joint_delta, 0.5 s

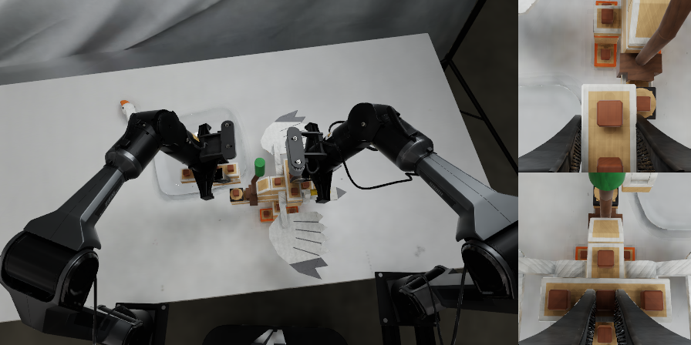R joints 21 89 -62 33 60 -81, 254 -85 175, 2 52 -86, 100 -3 0, 13. L joints -19 101 -75 -23 63 74, 292 67 152, -2 -38 -92, -100 2 1, 31. Camera -20 -13 840, 40 1 -92, -11 -99 -6

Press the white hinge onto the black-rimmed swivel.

R503499504498495502487 L481456551507485488469
